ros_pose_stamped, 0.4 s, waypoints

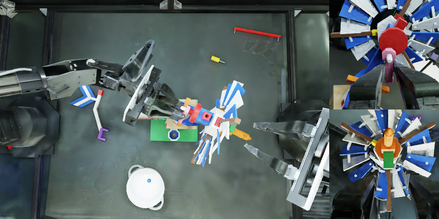R -12 -160 325, 31 68 -67, -91 42 1, 32. L 37 -32 242, -40 -91 -5, -79 32 52, 11. Camera 2 -4 694, 9 2 -100, 1 -100 -2
right_pose: {position: {x: -0.0118, y: -0.1601, z: 0.3254}, orientation: {x: -0.490, y: 0.770, z: 0.223, w: 0.341}}
right_gripper: {position: 0.0321}
left_pose: {position: {x: 0.0370, y: -0.0318, z: 0.2415}, orientation: {x: 0.545, y: -0.477, z: 0.207, w: 0.658}}
left_gripper: {position: 0.0106}

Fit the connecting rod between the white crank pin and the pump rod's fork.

right_pose: {position: {x: -0.0118, y: -0.1601, z: 0.3253}, orientation: {x: -0.491, y: 0.770, z: 0.223, w: 0.341}}
right_gripper: {position: 0.0325}
left_pose: {position: {x: 0.0382, y: -0.0321, z: 0.2415}, orientation: {x: 0.518, y: -0.509, z: 0.237, w: 0.646}}
left_gripper: {position: 0.0000}
